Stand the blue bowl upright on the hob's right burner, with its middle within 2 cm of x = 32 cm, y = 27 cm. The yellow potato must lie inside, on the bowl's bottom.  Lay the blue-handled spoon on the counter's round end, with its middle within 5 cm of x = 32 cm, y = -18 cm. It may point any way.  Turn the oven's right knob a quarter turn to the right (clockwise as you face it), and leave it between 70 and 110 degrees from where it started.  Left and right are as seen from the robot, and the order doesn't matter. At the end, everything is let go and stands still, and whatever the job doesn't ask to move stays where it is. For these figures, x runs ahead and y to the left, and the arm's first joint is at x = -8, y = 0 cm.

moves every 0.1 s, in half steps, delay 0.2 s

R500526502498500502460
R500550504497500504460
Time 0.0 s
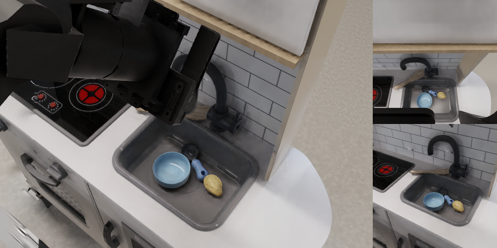C553 R496593331547567557578499437073

R501596506491500507467
R499640506485500512489
R499662506482500516508
R502666514482500516500
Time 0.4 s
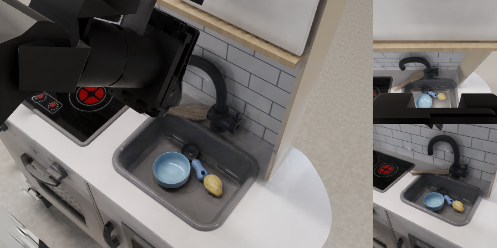C553 R497599332547568557578499437024

R502664518484500514500
R500662518488500514500
R500660518489500511500
R500658518489500511500
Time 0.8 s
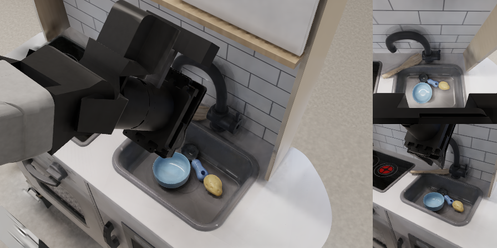C553 R497622333541577550578499438028

R500640516491500511500
R498622514493500509500
R497594510495500507500
R495576507497500506500
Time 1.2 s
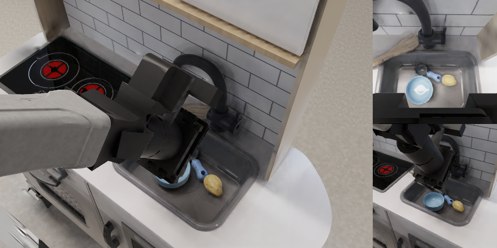C553 R497644334536582544579499438028

R490554499497502506500
R485542494497502506500
R482536488495502507500
R480536484493500507500
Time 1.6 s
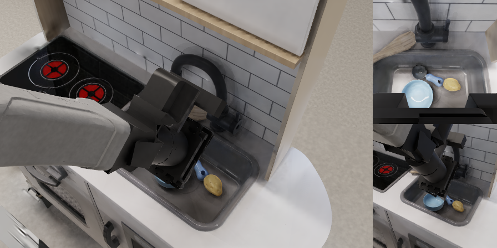C553 R499651337536582544578499438028

R477538481491500509500
R475540481491500509500
R477536481491500509500
R484524486495500507500
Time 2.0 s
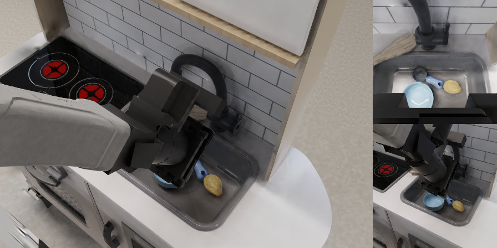C553 R499652337536582545578499438028

R496508497
hold
hold
hold
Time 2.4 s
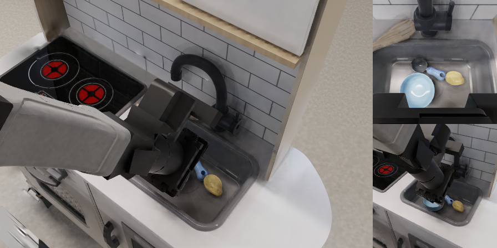C553 R496656335534584542578500438028

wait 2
R508500513504500498500
R515504524509500493500
R525512537513500490500
R532518550516500486500
R527526543515500488500
R522528534511500491500
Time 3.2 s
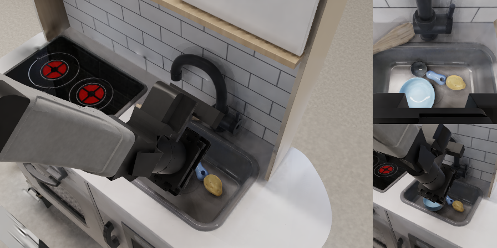C553 R498658338535583544578500438028

R517522524507500493500
R514520518505500495500
R510514513
R509508511
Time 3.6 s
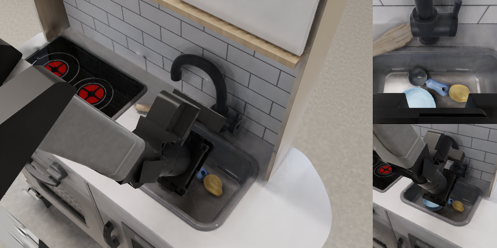C553 R500665341537580547578500438028

R507500511
R507498509
R505498507
R505498505
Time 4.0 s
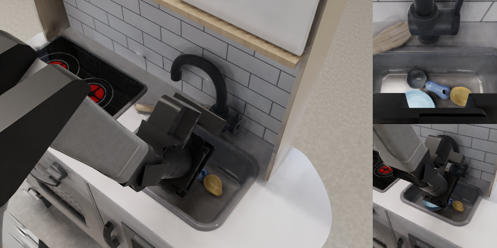C553 R501667342537580547578500438028

R502498504
R502498504
R502498504
hold
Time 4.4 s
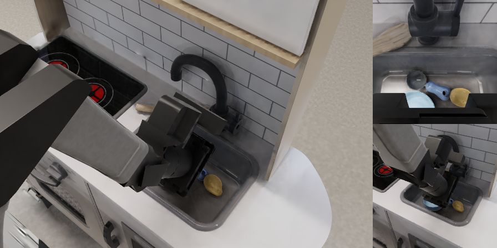C553 R501667342538579548578500438028

hold
R502498502500500498472
R502498502500500498472
R502498502500500498486
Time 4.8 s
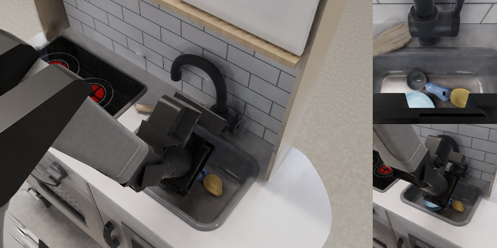C553 R501667342538579548578500438021

hold
hold
hold
R500478500
